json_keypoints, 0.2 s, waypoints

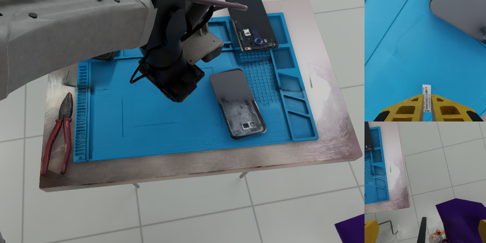R 277 -354 320, 47 1 -88, 1 -100 -1, 94. L 332 75 58, 12 -15 -98, -69 -72 3, 5. Camera 42 61 570, 40 1 -92, 3 -100 1
{"right": {"points": [220.8, -355.4, 426.2, 276.8, -297.1, 320.8, 277.5, -411.0, 319.7]}, "left": {"points": [318.1, 93.5, 175.5, 323.3, 66.1, 58.1, 340.7, 84.4, 57.3]}}

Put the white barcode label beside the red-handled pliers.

{"right": {"points": [220.8, -355.4, 426.3, 276.8, -297.0, 320.9, 277.5, -411.0, 319.8]}, "left": {"points": [315.7, 131.2, 197.6, 337.4, 103.9, 82.3, 347.9, 122.7, 81.9]}}
